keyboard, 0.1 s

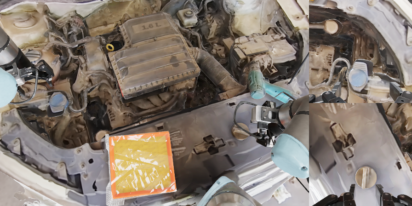R 330 647 294, -9 96 26, 16 -25 96, 40. L -386 597 413, 3 100 6, -91 5 -41, 86. Camera 761, 0 86 52, 100 0 0

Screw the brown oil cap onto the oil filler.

R> f7 w2 e1
